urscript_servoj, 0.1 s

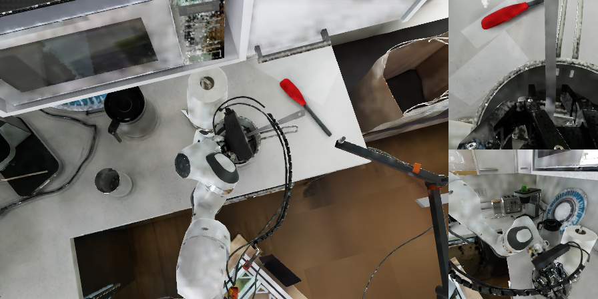R joints -25 14 -26 -120 -62 148 -60, 371 -558 86, -13 -70 -70, -90 39 -22, 36. Camera 230 -290 1294, 13 -14 -98, -73 -68 0
servoj([-0.4330, 0.2441, -0.4567, -2.1000, -1.0901, 2.5906, -1.0475])
rq_move(151)

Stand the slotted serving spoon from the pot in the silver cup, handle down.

servoj([-0.4307, 0.2365, -0.4564, -2.1064, -1.0920, 2.5875, -1.0461])
rq_move(255)
